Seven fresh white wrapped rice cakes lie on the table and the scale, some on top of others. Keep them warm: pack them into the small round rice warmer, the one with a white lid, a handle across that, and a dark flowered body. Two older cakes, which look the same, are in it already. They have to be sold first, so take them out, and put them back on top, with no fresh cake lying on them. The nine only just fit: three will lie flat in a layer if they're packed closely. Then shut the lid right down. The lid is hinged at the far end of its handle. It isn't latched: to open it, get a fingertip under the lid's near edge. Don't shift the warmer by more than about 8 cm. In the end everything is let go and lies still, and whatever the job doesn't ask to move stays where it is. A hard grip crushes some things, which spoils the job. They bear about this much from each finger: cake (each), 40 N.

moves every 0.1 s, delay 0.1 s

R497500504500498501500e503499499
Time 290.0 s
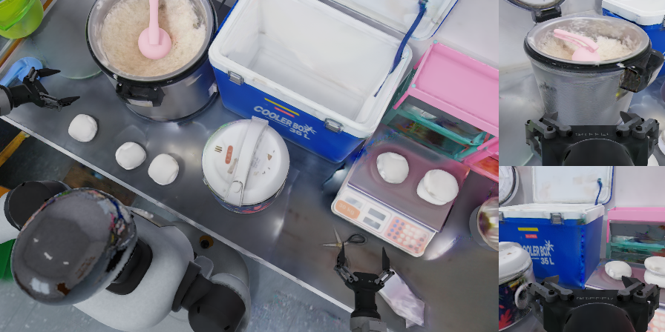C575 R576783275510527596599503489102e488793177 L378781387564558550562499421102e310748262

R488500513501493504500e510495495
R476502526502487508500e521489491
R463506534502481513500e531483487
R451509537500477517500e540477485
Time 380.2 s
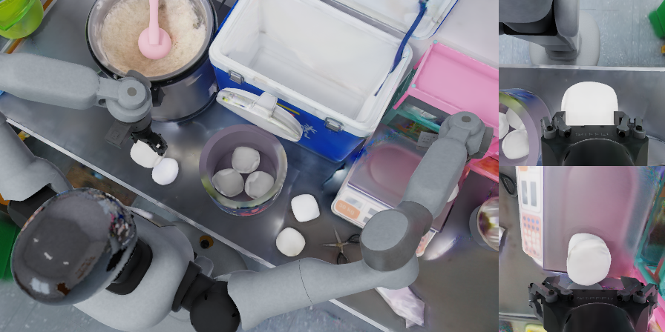C575 R642798318530595487538501592099e566701260 L432789339495599491411500546073e355673348

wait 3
L504500504501502500500e505499503
L514501511503507502500e523497510
L531503518504513504500e548496520
L551507518505518504500e570501527
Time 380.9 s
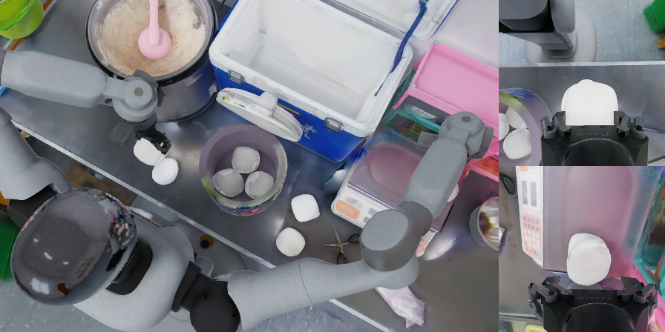C575 R642798318530595487538501592099e566701260 L436790342492599494415496552073e363673351

L569512508503522503500e584512530
L582518489500525501500e590524529
L587521472497524498500e588535523
L580520459494522497500e577540515
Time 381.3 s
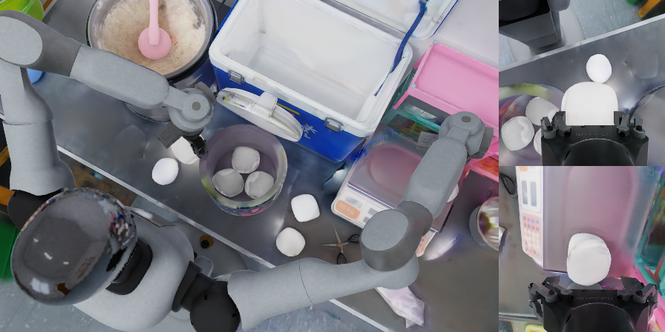C575 R642798318530595487538501592099e566701260 L464796342487599500436492577073e394679362

L564516458494517497500e560537508
L540509470495509497500e537525503
L517503487498503499500e514510501
L505500498
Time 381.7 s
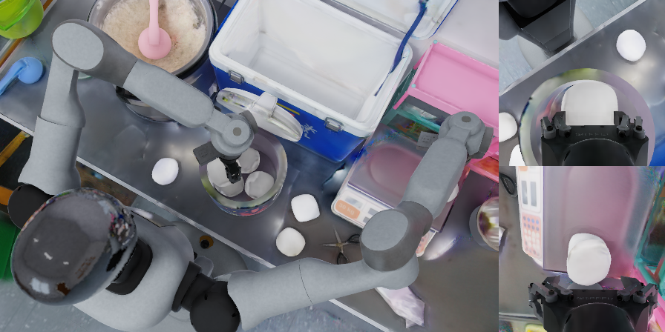C575 R642798318530595487538501592099e566701260 L485802328490599496453499588073e416691365

hold
hold
hold
L500515499
L500530499
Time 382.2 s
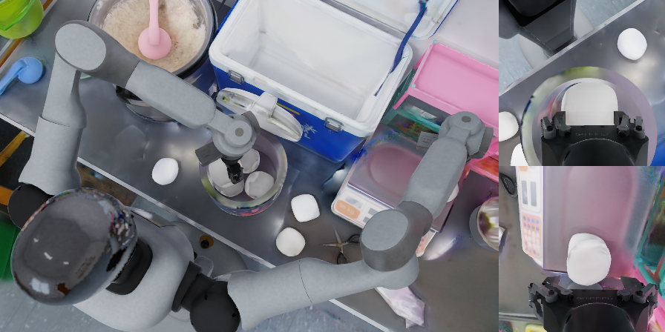C575 R642798318530595487538501592099e566701260 L486803328491599496453499588073e417692366

L497536498
L497535498e505532511
L498536498499500500500e504536511
L499534497
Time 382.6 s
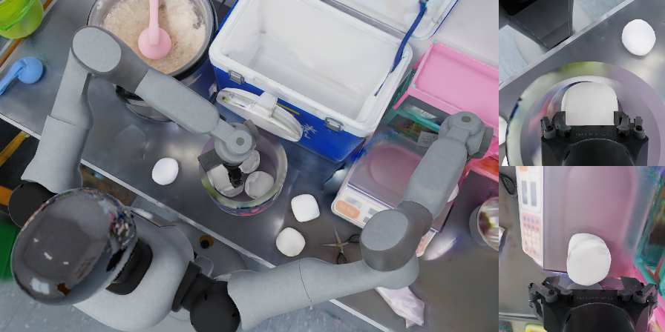C575 R642798318530595487538501592099e566701260 L486816327490599496454499589073e420702368

L498533498
L497536498
L495535498e502533506
L497520499500500500526e499523505
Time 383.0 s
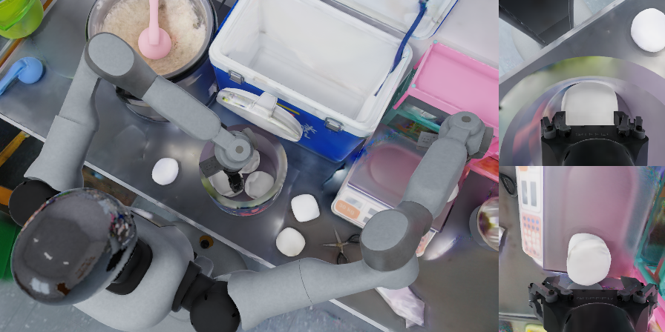C575 R642798318530595487538501592099e566701260 L485830327491599495454500589073e422712371

L499505499500500500526
L500499499500501500521
L500500500500500500507
hold
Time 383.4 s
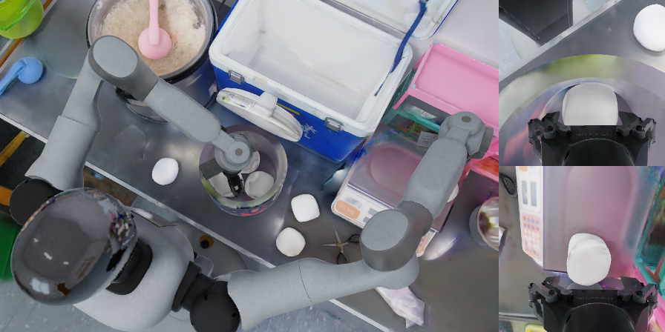C575 R642798318530595487538501592099e566701260 L485833326491599495454500589098e422717371

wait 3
L499480500
L499460500
L504448502
L503450502
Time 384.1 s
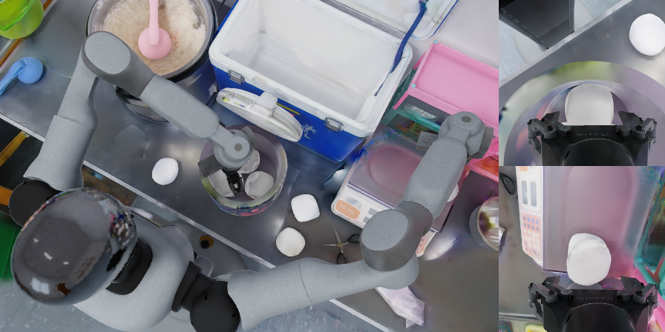C575 R642798318530595487538501592099e566701260 L485823326490599495453500588098e420711371

L504450503
L504450504
L504470503
L503490503e498489496
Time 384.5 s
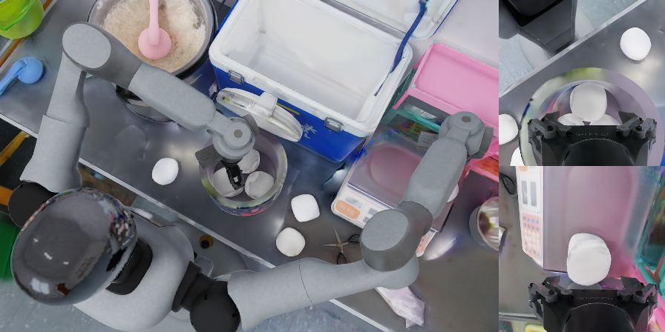C575 R642798318530595487538501592099e566701260 L486804326491599495453500588098e417699369

Le500495498
hold
hold
hold
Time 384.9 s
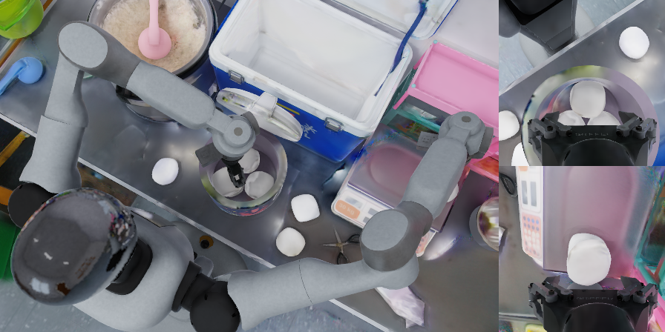C575 R642798318530595487538501592099e566701260 L486803327491599495453500588098e415696368

L494501500499498501500e496496499
L481501499497490502500e486486498
L465501499496479503500e472473495
L454500499495470503500e459463491
L450500499494462502500e449459485
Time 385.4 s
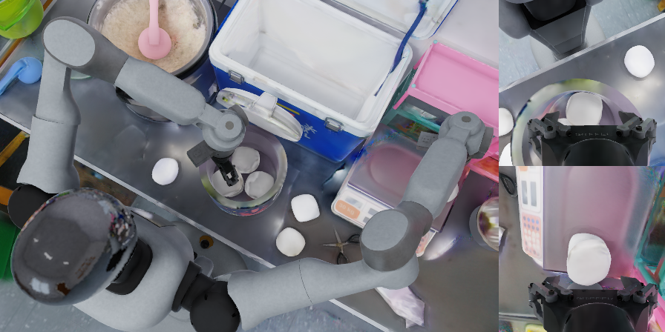C575 R642798318530595487538501592099e566701260 L475803326491599486431504572098e405687365

L451499502494456500500e441459480
L456498504496453498500e437463475
L461497507497452497500e437470472
L466497508498455496500e442478472
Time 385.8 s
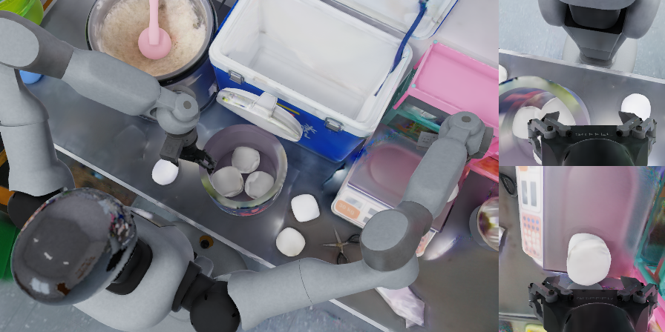C575 R642798318530595487538501592099e566701260 L460802327505597477402509520098e386674358

L471499508499462497500e450486475
L476500505500471498500e462492480
L485500502500483499500e477497488
L493500500500494500500e490499495
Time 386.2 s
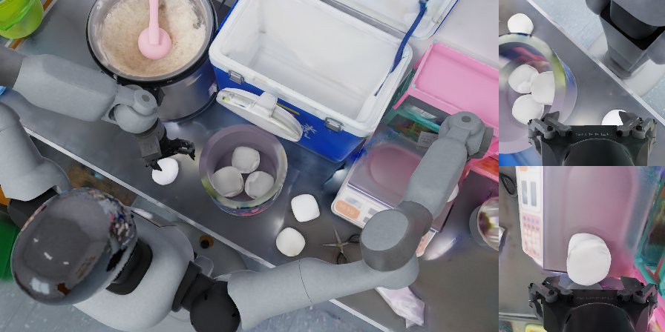C575 R642798318530595487538501592099e566701260 L450801330520596482405514470098e368668350

hold
hold
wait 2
L500507503498495499500e498505504
L496525510493484498500e497515513
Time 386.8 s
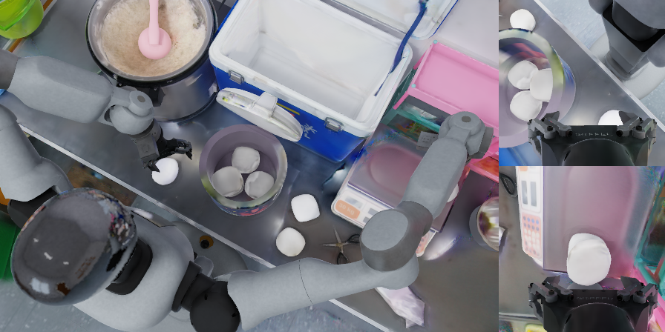C575 R642798318530595487538501592099e566701260 L449802330521596482407514467098e366669350

L485550520489471499500e496526522
L466570528489463503500e495534527
L446578527492462507500e494537526
L437571520495467510500e493532520
